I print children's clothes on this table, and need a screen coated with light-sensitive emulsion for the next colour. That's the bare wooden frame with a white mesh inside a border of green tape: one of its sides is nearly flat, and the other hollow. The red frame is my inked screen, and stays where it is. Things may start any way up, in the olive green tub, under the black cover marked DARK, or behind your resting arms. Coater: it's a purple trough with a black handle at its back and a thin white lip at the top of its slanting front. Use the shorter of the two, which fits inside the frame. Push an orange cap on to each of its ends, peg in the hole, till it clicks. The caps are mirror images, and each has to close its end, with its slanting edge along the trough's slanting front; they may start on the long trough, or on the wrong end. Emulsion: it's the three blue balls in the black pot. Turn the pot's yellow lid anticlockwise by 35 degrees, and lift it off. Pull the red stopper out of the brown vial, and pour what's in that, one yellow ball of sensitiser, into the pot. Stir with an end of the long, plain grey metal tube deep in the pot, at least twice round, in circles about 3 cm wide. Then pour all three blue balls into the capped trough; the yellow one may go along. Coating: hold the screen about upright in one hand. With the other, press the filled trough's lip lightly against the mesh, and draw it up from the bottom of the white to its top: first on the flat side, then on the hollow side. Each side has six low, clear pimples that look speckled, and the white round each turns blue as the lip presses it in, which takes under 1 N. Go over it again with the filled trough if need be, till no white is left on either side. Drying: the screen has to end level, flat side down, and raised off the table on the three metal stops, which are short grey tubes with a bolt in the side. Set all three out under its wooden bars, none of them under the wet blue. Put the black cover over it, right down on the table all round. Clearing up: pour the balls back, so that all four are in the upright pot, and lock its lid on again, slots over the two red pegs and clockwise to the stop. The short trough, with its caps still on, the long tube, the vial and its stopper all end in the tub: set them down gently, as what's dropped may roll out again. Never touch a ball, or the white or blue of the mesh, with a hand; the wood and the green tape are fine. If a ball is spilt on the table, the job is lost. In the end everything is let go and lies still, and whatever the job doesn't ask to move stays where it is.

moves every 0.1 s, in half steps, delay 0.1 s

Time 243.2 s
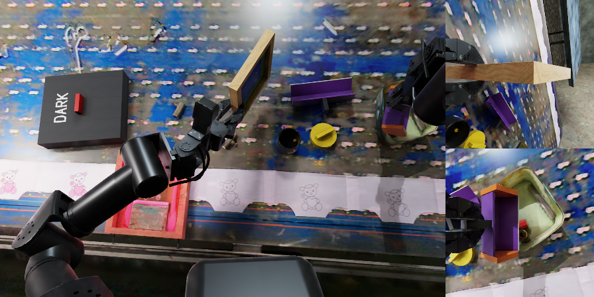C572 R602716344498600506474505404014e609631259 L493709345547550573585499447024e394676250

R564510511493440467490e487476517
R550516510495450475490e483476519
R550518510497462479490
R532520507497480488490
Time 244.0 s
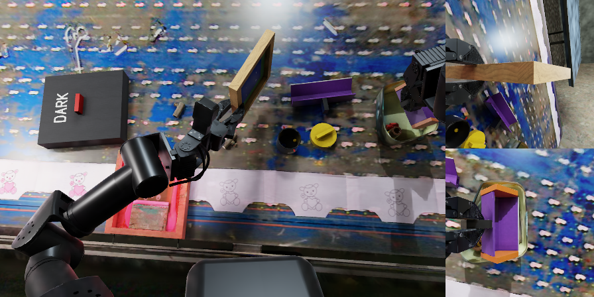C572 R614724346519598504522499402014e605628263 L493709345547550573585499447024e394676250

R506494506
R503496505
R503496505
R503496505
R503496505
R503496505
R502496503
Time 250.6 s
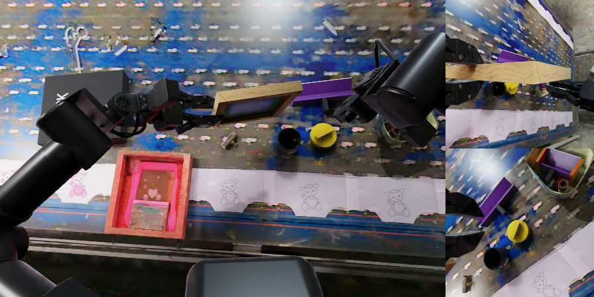C572 R558697332490595530428514432023e607613260 L482687330576561522516515402024e378650253

R414442478518546536500
R415446473517544534500
R419454475516542532500
R419460475515538533500
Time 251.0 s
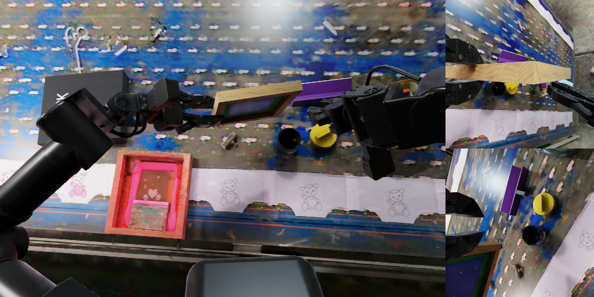C572 R540685328480585548407500462023e613616252 L482687330576561522517514402024e378650253

R433480488512528525500
R447500496507520517500e497534511
R468512505502510508500e493530516
R477520504
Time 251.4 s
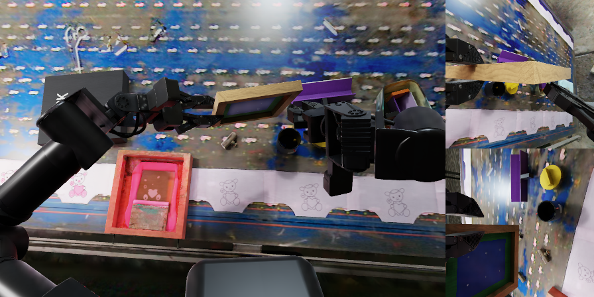C572 R528681328478578559403487481023e615620251 L482687330576561522517514402024e378650253

R492510507
R497504502
hold
hold
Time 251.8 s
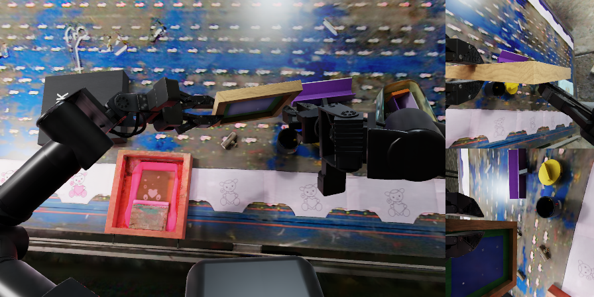C572 R526683328477578559403486481023e614622252 L482687330576561522517514402024e378650253

R496506505501502502514
R493512508502502503514
R488530516499502503511
R486544527
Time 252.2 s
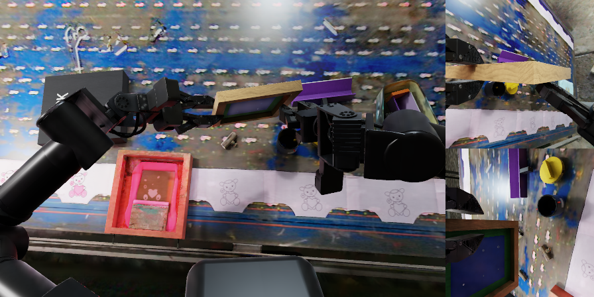C572 R525684330477577560403485482035e613623253 L482687330576561522517514402024e378650253

R487546529
R489542525
R493528516
R496518509
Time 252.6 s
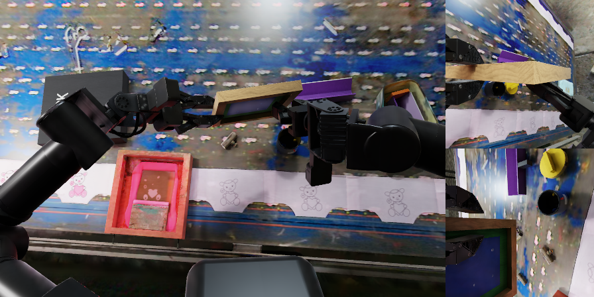C572 R523692335477577560403485482037e610626258 L482687331576561522517514402024e378650253

R499506505
hold
hold
hold
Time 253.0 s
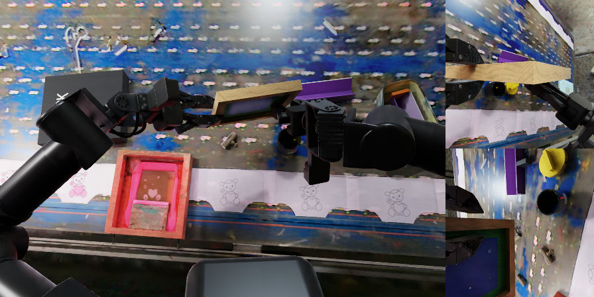C572 R522694336477577559403485482037e609627258 L482687331576561522517514402024e378650253

R501500502501500502462
R500500500501500502462
R503500501500502500472
R500500500500502500480
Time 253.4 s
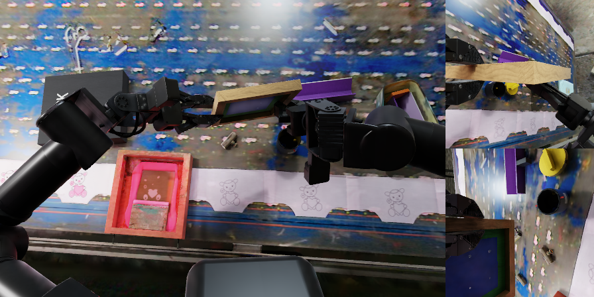C572 R522694336477577560403484482020e610627258 L482687331576561522517515403024e378650253

R500500500500500500480
R501498502500500500480
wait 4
L500500500500500500516
L500500500500500500516
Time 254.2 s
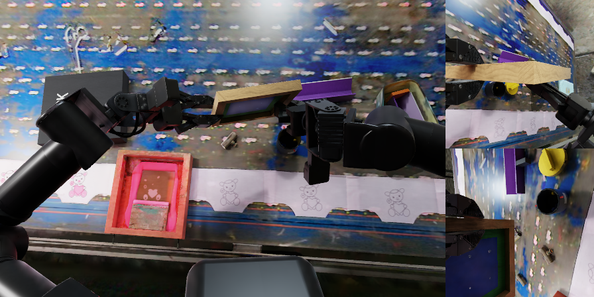C572 R522694336477577559403484482020e610627258 L482687331576561522517514402024e378650253

L500500500500500500514
L500504500500500500506
hold
L498504501
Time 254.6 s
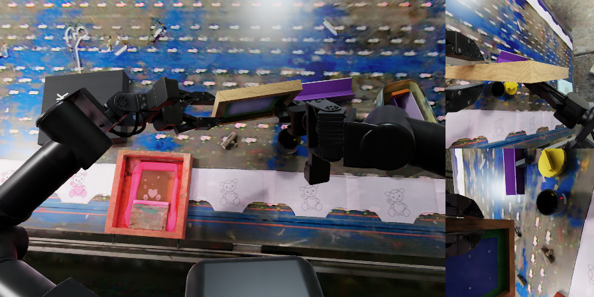C572 R523694336477577559403485482020e610627258 L483687331576561522517515403038e378650252

L498504501
L498504501
L498506501
L497506499
R503504501 L492500498
R510508501 L485496497
R521522504 L471484494
R532534507497502502490 L460476491
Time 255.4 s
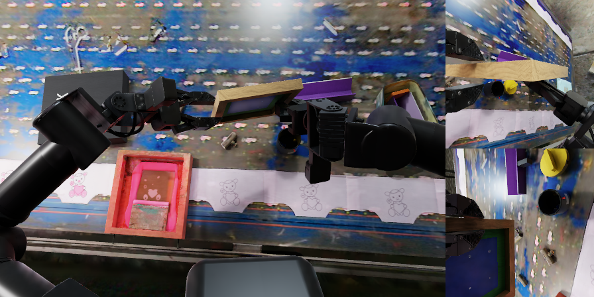C572 R523694337476576560403484482020e610627258 L481685330577561522516515402039e377649251

R524542505488510507490 L453472490
R509542504484516512490 L450470490
R479540500477520520490 L459478494
R459538496470524524490 L470486496
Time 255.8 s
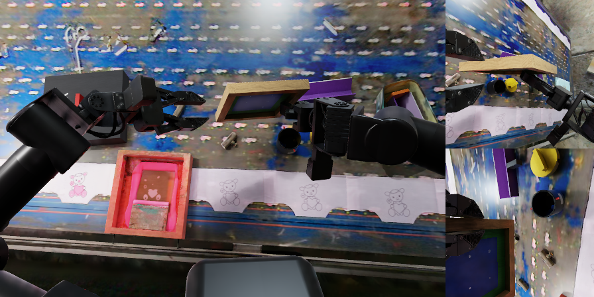C572 R526701338475579556403476491020e610630258 L473679328577560522516515402039e373644246

R446534499469528527490 L485496497
R443532498468528528490e470542524 L491502501
R444534495466528529490 L496504500
R444536495467528531490 L496504500
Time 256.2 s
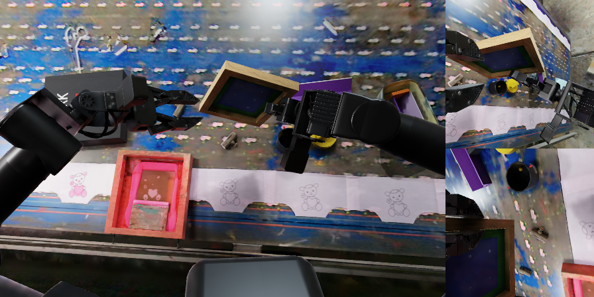C572 R515706338469585542411458518020e604635263 L471677327576561522516515402039e371642245

R444534495468528528490 L496504500
R444534495468528528490 L496504500
R441532495469528530490 L497504499
R441534495469528530490
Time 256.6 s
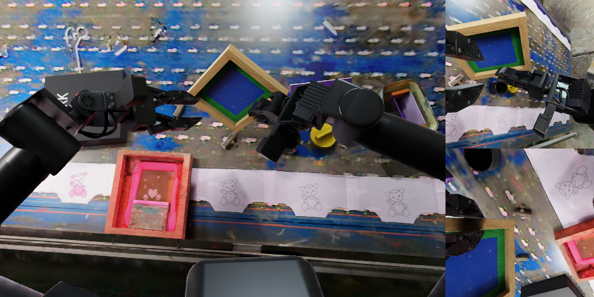C572 R503712337458585530428448546020e598643267 L471677327576561522516515403039e371642244

R441534495468528528490
R441532495468528528490e466558501
R441532495469528530490e466562497
R439534491467528531490
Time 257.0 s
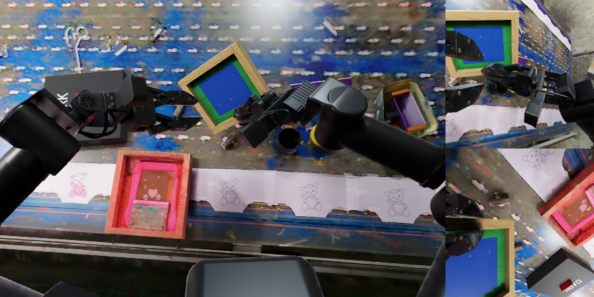C572 R492717337446581522452449571020e592652268 L470677327576561522517515402039e371642244

R439534491467528531490
R440530493467528531490
R440532493467528531490
R440532493469528530490
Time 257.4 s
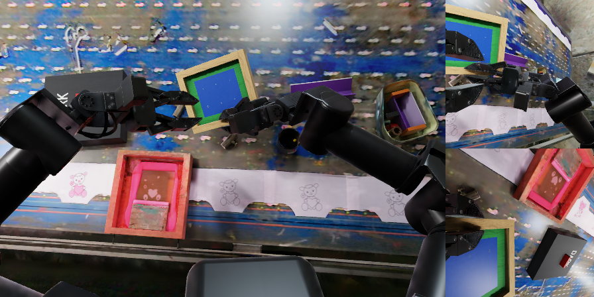C572 R480723337433572516479460589020e585662267 L470677327576561522517515402039e371642244

R439530491469526530490
R439530491467526531490
R440532493467528531490e450560474
R442534492468528528490e448558470
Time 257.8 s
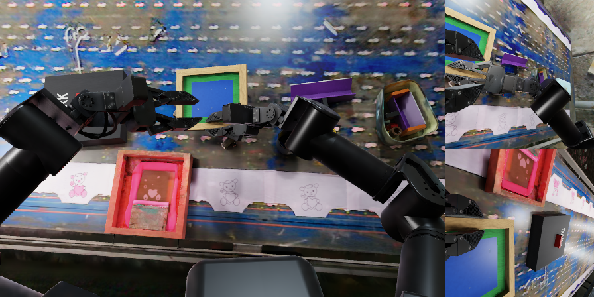C572 R468728337422560516505480598020e577672264 L470677327576561522517515402039e371642244

R450536490473522525490
R461540493481516518490
R478534494488510511490
R486524492495504507490
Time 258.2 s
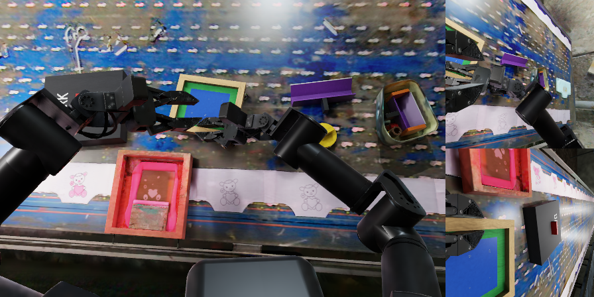C572 R460736336417552519521498598020e568680260 L470677327576561522517515403039e371642244

R491510496
R494502497
R494496497
R494496497
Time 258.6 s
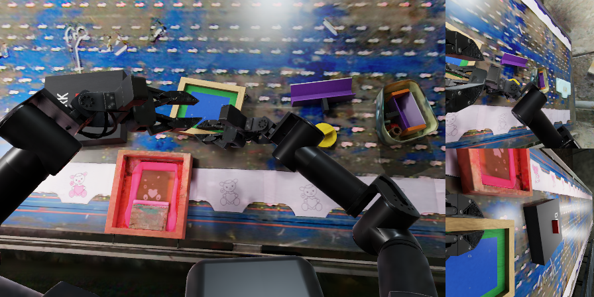C572 R460738336416551520523500597020e567681259 L470677327576561522517515403039e371642244

R494496497
R496498498
R496498498
R496498498
R498500497
R498500497
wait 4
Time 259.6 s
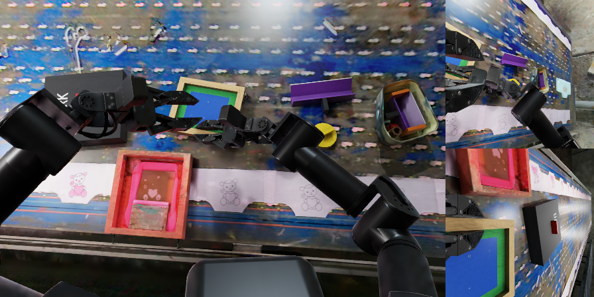C572 R459738336416550520523500597020e566681259 L470677327576561522517515403039e371642244

hold
R500510500
R500520500
R502534499501500497490
R500540496
R500530496
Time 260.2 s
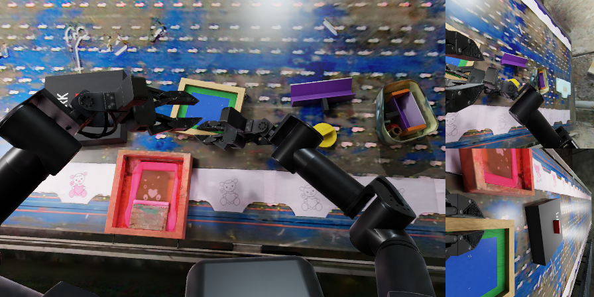C572 R459742336416550520523499597020e565682259 L470677327576561522517515403039e371642244

R500518496
R499508498
R498504497
R498502497
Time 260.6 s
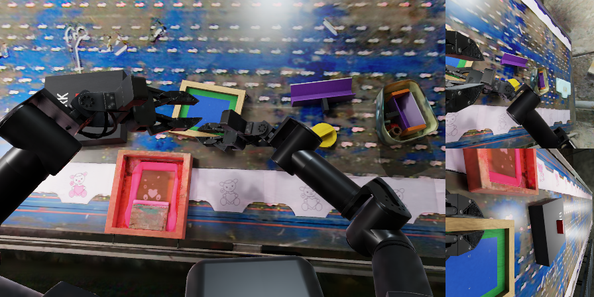C572 R460745336416550520523499597020e563683258 L470677327576561522517515403039e371642244

hold
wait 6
R500500500500500500516
R500500500500500500516
R500500500500500500514
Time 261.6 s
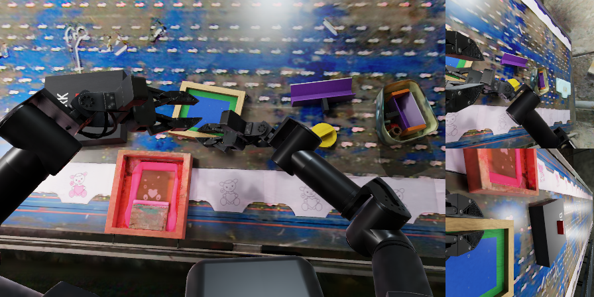C572 R459744335416550520523499597025e563683258 L470677327576561522517515403039e371642244

R504504502500500500506
R504504502
R504506502
R503504501
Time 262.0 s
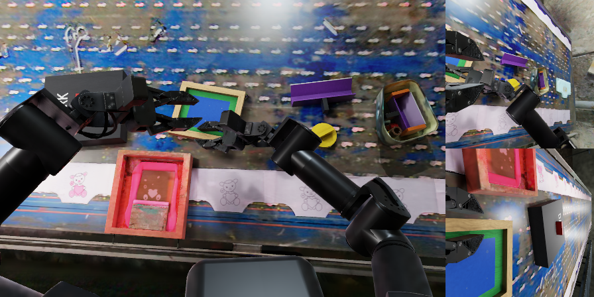C572 R459744335416550520522499597034e563683258 L470677327576561522517515403039e371642244

R503504501
R503504501
R503502501
R507498500
R513492499
R524480498
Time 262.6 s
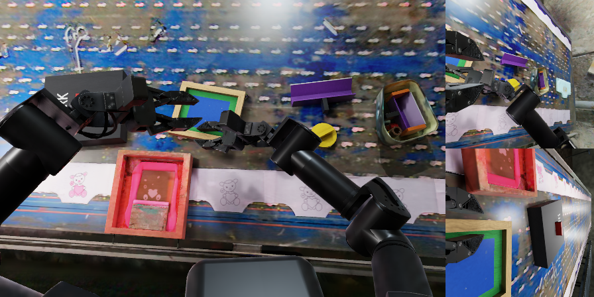C572 R459743335415550520522499598034e564682258 L470677327576561522517515403039e371642244

R532470495
R551464496500498493500
R567466496500494488500
R589470502504488479500
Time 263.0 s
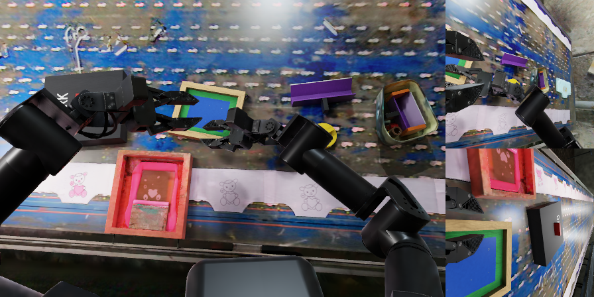C572 R466737334417552518520499598034e573680258 L470677327576561522517515403039e371642244

R604478504505484469500
R617484506505482465500
R624484507506480462500
R627488507506478459500
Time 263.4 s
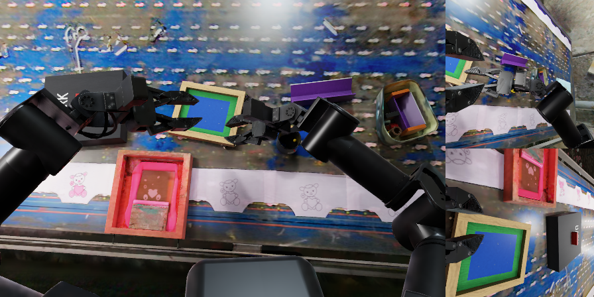C572 R487733333428568509507494600034e585671261 L470677327576561522517515403039e371642244

R625486508506478459500e537454508
R625486508505480460500e533460504
R623486505504480463500
R627486507506478462500
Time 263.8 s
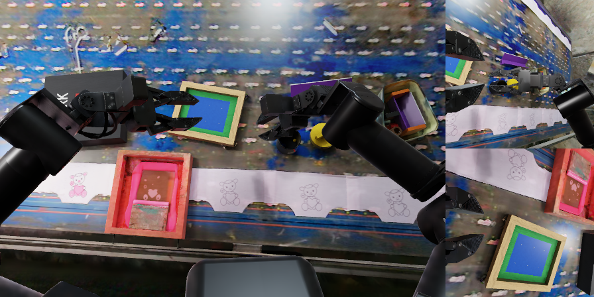C572 R512731333449586501487491599034e593661263 L470677327576561522517515403039e371642244

R627488507505480460500
R627488507505480460500
R626486506505478460500
R621492506506482462500e522480490
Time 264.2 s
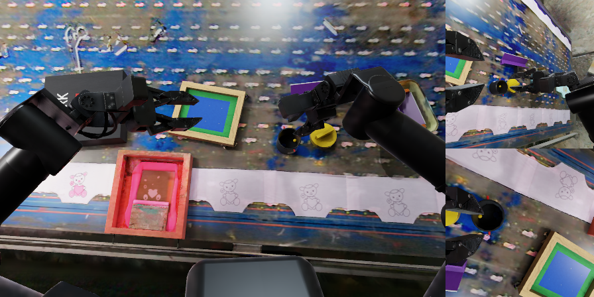C572 R537729334475597498468494595034e598652263 L470677327576561522517515403039e371642244

R616498505505482465500e520490486
R585516499502488476500
R564528500502492483500
R537528500499496491500
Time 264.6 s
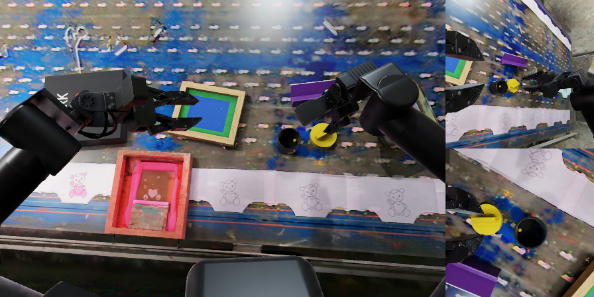C572 R556729334497600500456499590034e602649262 L470677327576561522517515403039e371642244

R519526501
R509516499
R504510495
R503506498
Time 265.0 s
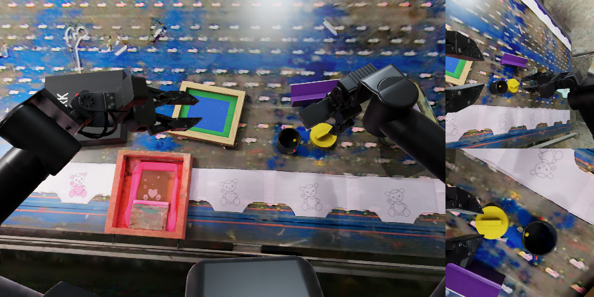C572 R559732335499600500455500589034e602650261 L470677327576561522517515403039e371642244

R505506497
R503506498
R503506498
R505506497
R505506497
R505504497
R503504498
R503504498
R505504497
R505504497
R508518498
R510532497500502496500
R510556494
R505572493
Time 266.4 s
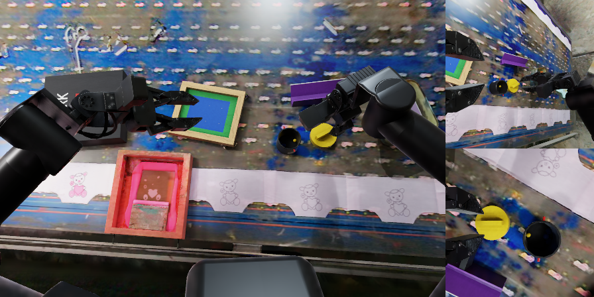C572 R560736335501600501455499589034e601651262 L470677327576561522517515403039e371642244

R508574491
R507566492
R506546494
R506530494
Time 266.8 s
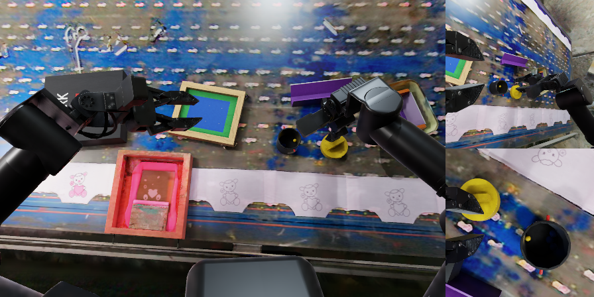C572 R560748335501600501455500589034e598655262 L470677327576561522517515403039e371642244

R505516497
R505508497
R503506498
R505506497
